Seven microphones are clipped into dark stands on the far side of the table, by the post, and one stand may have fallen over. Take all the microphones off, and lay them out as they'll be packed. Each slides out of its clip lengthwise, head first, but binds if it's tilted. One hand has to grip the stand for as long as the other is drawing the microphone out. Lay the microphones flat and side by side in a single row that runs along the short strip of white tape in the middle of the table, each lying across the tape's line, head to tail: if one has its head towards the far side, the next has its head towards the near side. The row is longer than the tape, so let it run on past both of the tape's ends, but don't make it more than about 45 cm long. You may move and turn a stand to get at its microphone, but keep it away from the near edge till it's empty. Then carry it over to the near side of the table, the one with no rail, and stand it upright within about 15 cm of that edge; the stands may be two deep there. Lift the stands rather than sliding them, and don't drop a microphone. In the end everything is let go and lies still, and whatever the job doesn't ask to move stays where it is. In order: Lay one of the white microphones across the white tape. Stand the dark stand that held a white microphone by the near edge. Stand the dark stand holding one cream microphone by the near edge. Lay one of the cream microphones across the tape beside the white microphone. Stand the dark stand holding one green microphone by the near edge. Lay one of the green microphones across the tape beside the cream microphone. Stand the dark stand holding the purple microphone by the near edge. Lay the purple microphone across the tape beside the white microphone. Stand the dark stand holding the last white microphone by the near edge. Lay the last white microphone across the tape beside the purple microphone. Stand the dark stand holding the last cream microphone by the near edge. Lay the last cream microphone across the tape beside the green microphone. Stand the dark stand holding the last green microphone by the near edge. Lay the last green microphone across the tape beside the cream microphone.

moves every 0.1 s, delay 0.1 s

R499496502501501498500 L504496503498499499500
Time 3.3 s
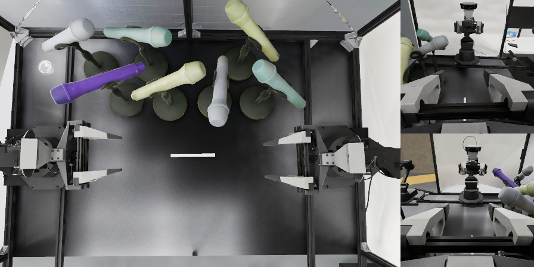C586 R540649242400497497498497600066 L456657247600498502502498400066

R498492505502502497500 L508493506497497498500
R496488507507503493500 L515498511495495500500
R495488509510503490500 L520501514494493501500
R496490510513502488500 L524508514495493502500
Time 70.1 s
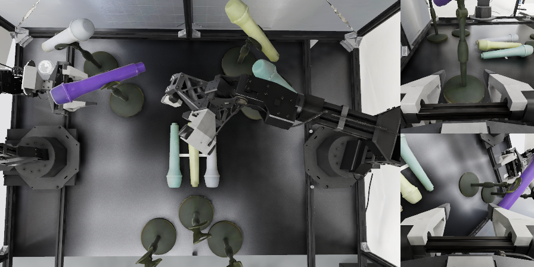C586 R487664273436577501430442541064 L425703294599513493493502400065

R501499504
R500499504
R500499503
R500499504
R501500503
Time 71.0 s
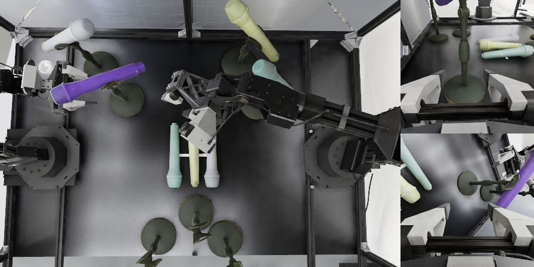C586 R487664274436576502431441543064 L425703295599513494494501400065

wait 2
L512502496
L525504492
L533505492
L533505494
L527503499501500501482
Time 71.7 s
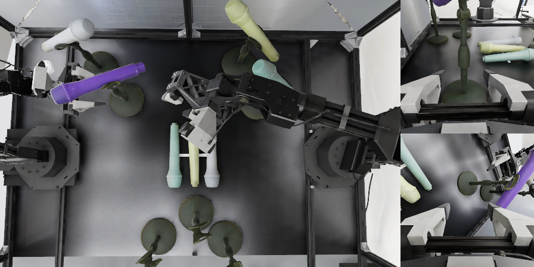C586 R487664274436576502431441543064 L433704294599512494494501400065

L524502502501500501482
L518501502502500501490
L514501501
L509499501
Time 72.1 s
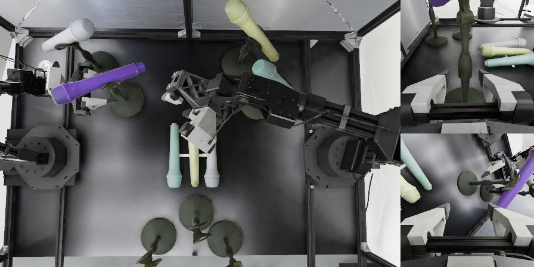C586 R487664274436576502431441543064 L440705294599513495495501400048

L507500500501500500500
L505500500501500500460
L503500500501501500460
L502500499501501500467
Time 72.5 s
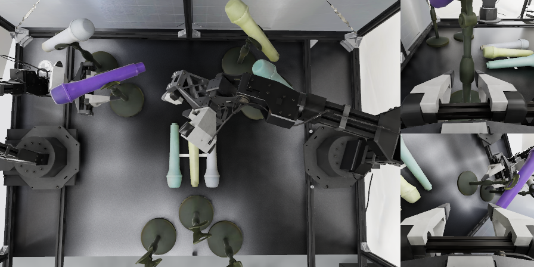C586 R487664274436576502431441543064 L442705295599513496495501400029

L501500500501501500477
L501500500501501500477
L501500500501500500477
R499497502500501502500 L501490499502501500490
R499493505500502503500 L500481498504502501490
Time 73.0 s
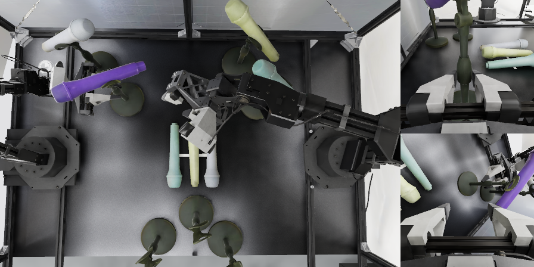C586 R487664274435576502432441543064 L442704294599513495495501400024

R500491506500503504500 L508470495501497500490
R500491506500503504500 L517464495498491500490
R500493504500503503500 L516473493497492499490
R500493505499504504500 L522478494499489499490
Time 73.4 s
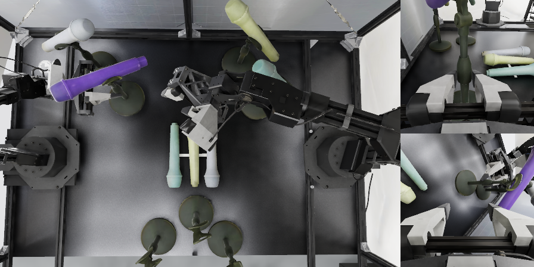C586 R487661276432574504435438545064 L446696293599515500500501400024

R499491505499504506500 L527479499500484499490
R499490507498505508500 L535479502501483499490
R498489508498505508500 L537481504501484497490
R498490508498506508500 L536489507500485496490
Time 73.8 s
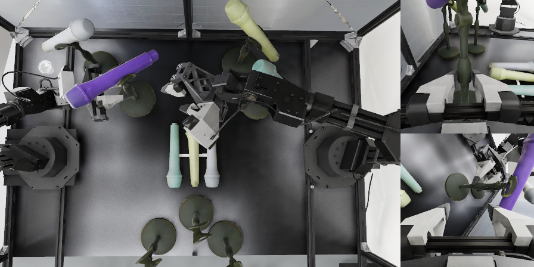C586 R487659277428569507442435549064 L456690293598515516516501401024

R497491507498506509500 L536491509501486496490
R494497507498506508500 L534498508501487496490
R491503506497506508500 L531503506501488495490
R486500506499504507500 L526511504501489496490
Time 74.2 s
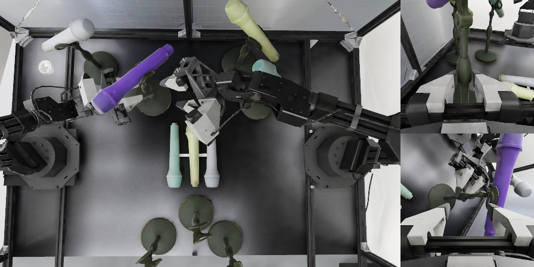C586 R485657279422561510453430554064 L468691294594513531532502405024

R483497505500502505500 L521513504502490496490
R486499502 L513507504502494497490
R489502502 L507506502501497497490
R490504500 L503506503501498498490
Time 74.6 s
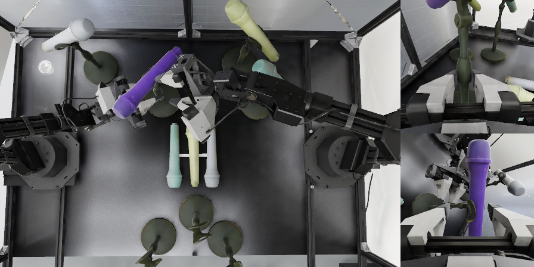C586 R482656281419557513458428556064 L474698294590513541541502409024

R491507500 L503506501
R491507500 L503504500
R492506500501499499500 L503501499502501498490
R492506499 L502501498
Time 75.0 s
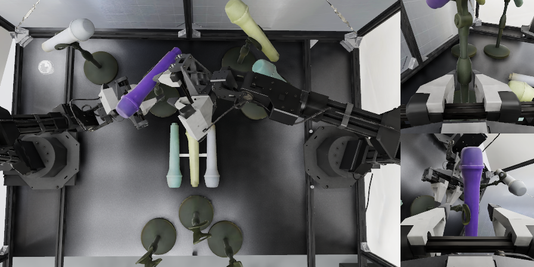C586 R480658282419557513459429556064 L474703295589514542543501410024

R493504498 L503501498
R493505498 L502500498
R493505498 L502503498501501499490
R493504497 L501503499
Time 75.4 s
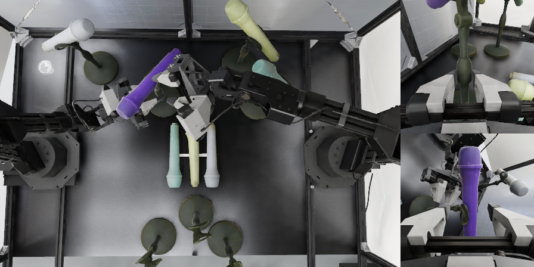C586 R480659282419557513458429556064 L474704295590512542543501410024

R493503497 L501503499
R494502498 L501504498
R494502496 L501503498
R495501497 L501503497
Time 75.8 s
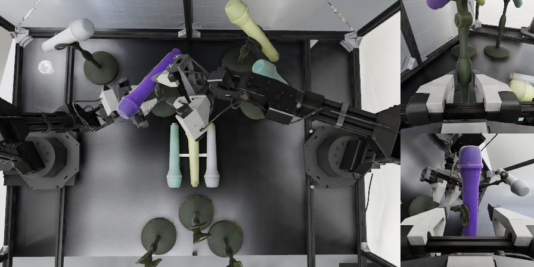C586 R479660282419558513458429556064 L474704295590511543543501410024

R494501496 L500504498
R496500498 L501504498
R497500498 L501503498
L500503498
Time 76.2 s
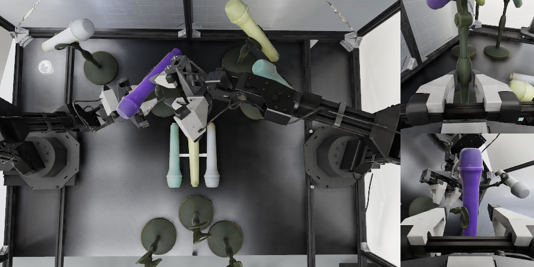C586 R478660282419557513458428555064 L474704295590511543543501410024

L501502498
L501502499
L501503498
R490497504500501501500 L501503498
R479495506501501503500 L501504498
R476503507 L501505499
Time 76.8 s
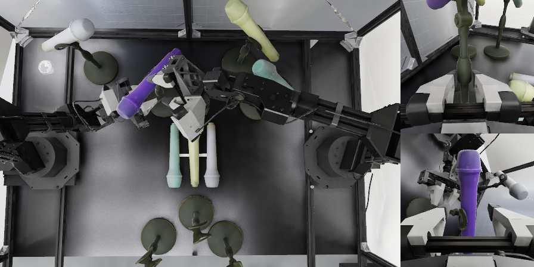C586 R476659282419557513458427555064 L474704295590511543543501410024

R476511506499501501500 L501504498
R481516503 L500504498
R485514503 L501503498
R490509502499501500491 L501504498
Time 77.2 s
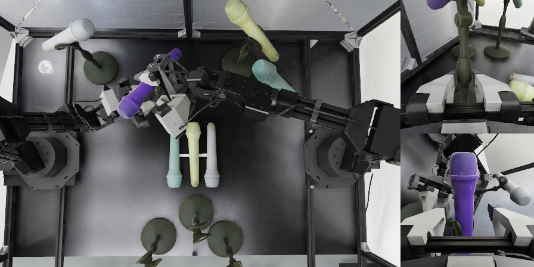C586 R468664284418556514459427555064 L474704295590511543543501410024

R494507501499501499491 L500504497
R497503500499501499460 L500504498
R499501500499500500460 L501503498
R500498499499500500460 L500504498
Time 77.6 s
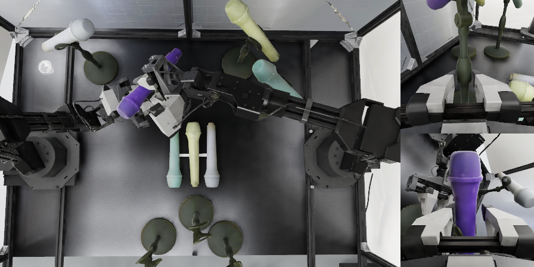C586 R466666285419557514458428555038 L474704295590511543543501410024

R501498502499501501468 L501504497
R500498501500501501469 L501503498
R501497501499501501469 L501503497
R499496496500500500490 L500504498
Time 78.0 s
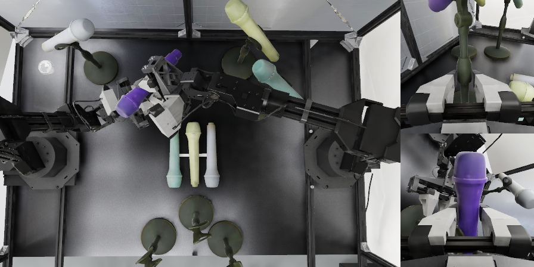C586 R466666284419557513458428556032 L474704295590511543543501410024

R498496492 L500503498
R495494488501499500490 L501503498
R491492483 L501503497
R484486472501497501490 L501504497
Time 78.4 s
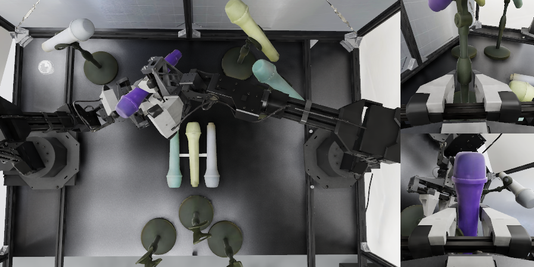C586 R465666283419558514459428556032 L474704295590511543543501410024

R481484466501497500490 L501503498
R485487473 L500503498
R485486474 L500504497
R483485474 L500504497
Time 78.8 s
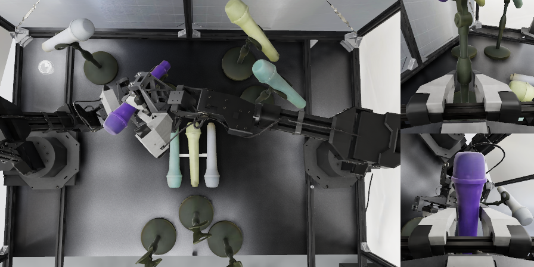C586 R459661273419557512457428555032 L474704295590511543543502410024

R483485473501500501490 L500504497
R483484471 L500505497
R482483472500500501490 L500504498
R482484473 L501503497
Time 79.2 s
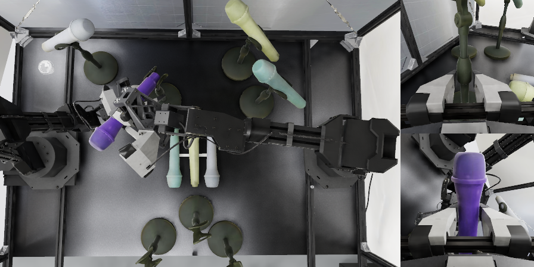C586 R453657264419557513458428555032 L474704295590511543543502410024

R482483472 L500503497
R483490470500501499490 L500493497
R484496470498501498490 L500483497
R495496468499498497490 L491474494499503503490
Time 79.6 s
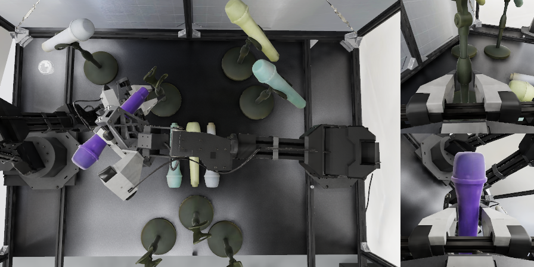C586 R446653253419558513458429556032 L474704295590513543543502410024

R505494464499495496490 L482465492500505502490
R516501470499494493490 L475466491502508500490
R523512476499494490490 L471472489503510499490
R526513482499494490490 L473478487503510499490
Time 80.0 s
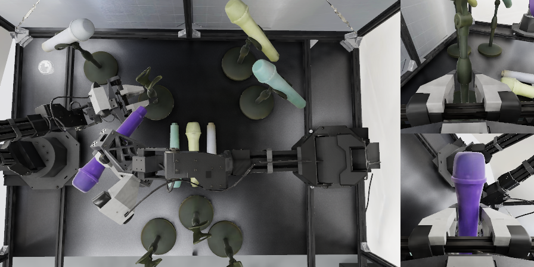C586 R447656242424564507449434555032 L468696291592517535535502406024

R531508486499494491490 L475480481503513498490
R535506488500493492490 L476480474502516497490
R538508493500493491490 L477482468501518497490
R538509495500493491490 L478484465500519497490
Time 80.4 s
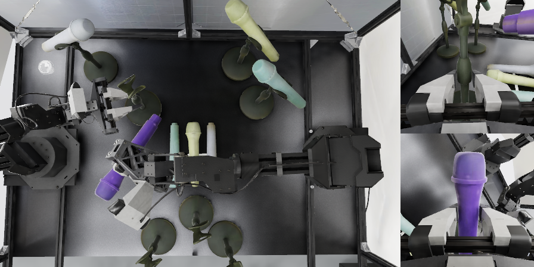C586 R457663237432574500437442551032 L459691284597516520519502402024

R527504499500496495490 L487489475500514497490
R525503502499497495490 L490491476501513498490
R528504503499497495490 L489492471499514498490
R534509504499496494490 L488491464499517498490
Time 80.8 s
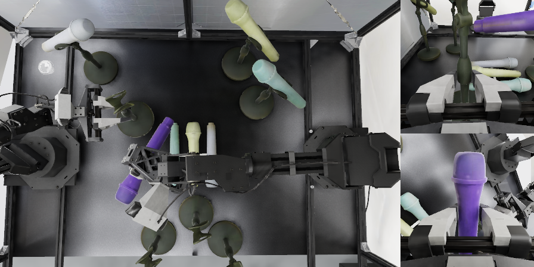C586 R466667234439579495428448547032 L453688274599515501501501400024

R537511506500496493490 L488492461499518498490
R536511507500496493490 L490494460499518498490
R534510507499496494490 L492495462499517498490
R535510507499495494490 L493495461499517498490
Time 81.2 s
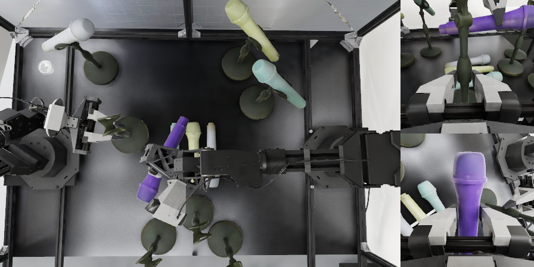C586 R477673235447584492421455542032 L449686261597515479479501402024

R538513507499495494490 L493495459499519498490
R540515506499495493490 L493495457499520498490
R540515505499495493490 L493496459499519498490
R537515505499495493490 L492497461498518499490
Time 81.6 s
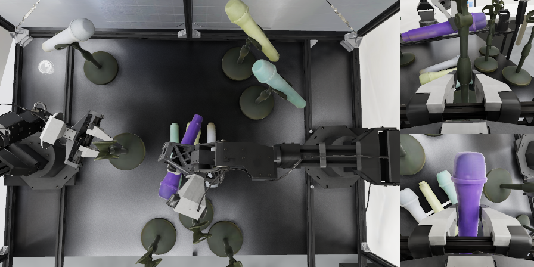C586 R489678236454588487415462537032 L446686247590514458458502409024

R535514506500495494490 L492499463498516499490
R536516505500494493490 L489500462498516499490
R538519504501493492490 L487501461498517500490
R534517504500494493490 L487500465498515500490
